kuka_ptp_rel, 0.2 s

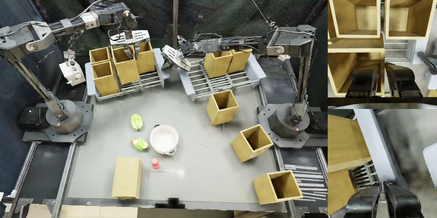R joints -31 25 4 24 25 51, 252 54 95, 14 62 -77, -13 -76 -64, 2. L joints 37 2 6 2 82 -68, 229 177 191, 1 -1 -100, 30 -95 1, 6. Camera -380 9 831, 49 4 -87, 4 -100 -3

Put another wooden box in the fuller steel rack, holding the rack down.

R: PTP_REL {A1 0.08, A2 0.06, A3 -0.06, A4 -0.05, A5 0.01, A6 0.14}
R: GRIP(2.5)
L: PTP_REL {A1 -0.01, A2 0.37, A3 2.13, A4 -0.03, A5 -2.51, A6 -0.06}
L: GRIP(0.0)
